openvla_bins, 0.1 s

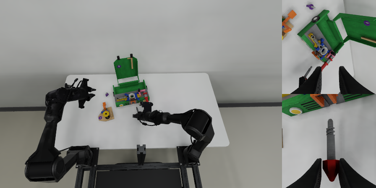R -11 139 971, -43 6 90, 90 7 42, 21. L -258 -10 782, 33 -8 94, 24 -96 -17, 19. Camera 991, 1 -50 -87

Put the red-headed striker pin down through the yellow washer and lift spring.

125 130 123 115 125 144 0 128 128 128 128 128 128 49
